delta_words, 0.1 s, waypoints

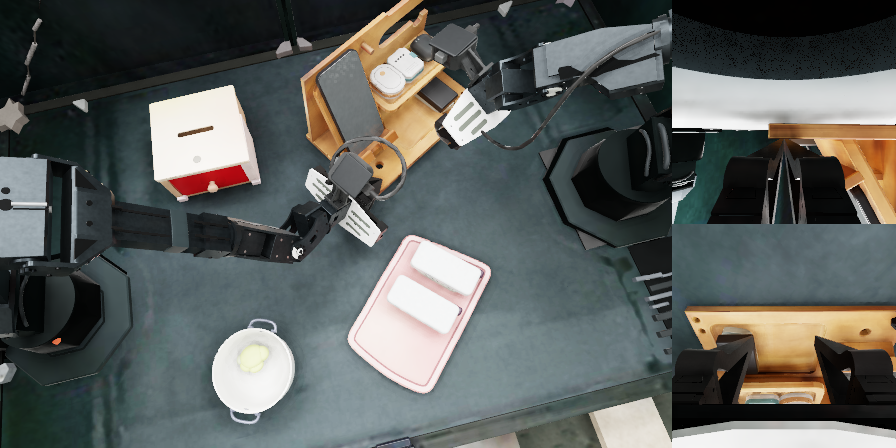R 163 586 364, -28 92 26, -72 -2 -69, 54. L 40 642 287, 65 42 64, -70 1 71, 0. Camera 665, -4 95 32, 100 5 0

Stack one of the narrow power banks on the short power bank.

R right 10 near 40 tipaway 1 tipright 1 open 1 L left 10 down 24 tipnear 2 tipleft 3
